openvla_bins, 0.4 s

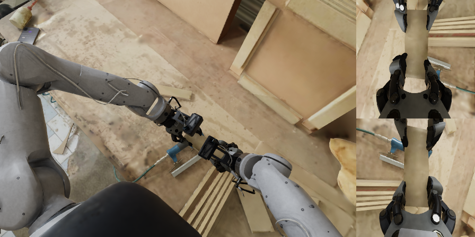R 133 121 779, -42 -10 90, 53 -84 15, 54. L 59 76 800, 72 57 41, -53 82 -20, 39. Camera 915, 0 -34 -94

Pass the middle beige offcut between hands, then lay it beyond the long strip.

128 128 128 128 128 128 197 127 130 127 128 129 129 1
